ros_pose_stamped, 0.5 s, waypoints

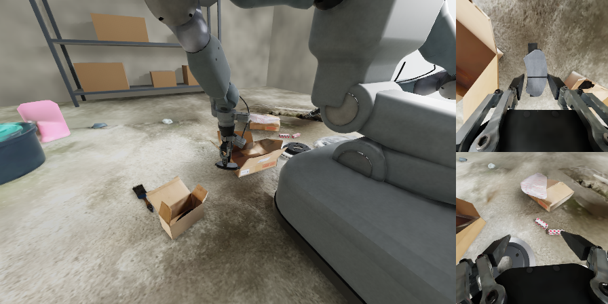R 410 -350 220, 76 18 -62, 26 -97 3, 101. L 208 353 154, -1 0 -100, -73 69 1, 46. Camera -368 635 569, 78 -39 -48, -45 -89 0
right_pose: {position: {x: 0.4102, y: -0.3501, z: 0.2204}, orientation: {x: -0.891, y: -0.125, z: -0.434, w: 0.042}}
right_gripper: {position: 0.1014}
left_pose: {position: {x: 0.2084, y: 0.3525, z: 0.1539}, orientation: {x: 0.395, y: -0.919, z: -0.002, w: 0.006}}
left_gripper: {position: 0.0465}

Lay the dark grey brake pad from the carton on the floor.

left_pose: {position: {x: 0.2033, y: 0.3613, z: 0.0707}, orientation: {x: 0.394, y: -0.919, z: 0.000, w: 0.004}}
left_gripper: {position: 0.0014}
